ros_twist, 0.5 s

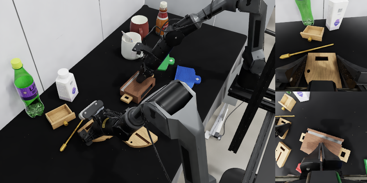R 364 -54 51, 40 36 -84, 26 -93 -27, 0. L 419 204 14, 76 -14 -64, -19 -98 0, 86. Camera -2 635 787, 33 -61 -72, -88 -48 0

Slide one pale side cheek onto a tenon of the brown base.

right_twist: {linear: {x: -0.001, y: 0.000, z: -0.001}, angular: {x: 0.00, y: 0.00, z: 0.00}}
right_gripper: {position: 0.000}
left_twist: {linear: {x: -0.001, y: -0.004, z: 0.061}, angular: {x: -0.02, y: 0.00, z: 0.01}}
left_gripper: {position: 0.045}
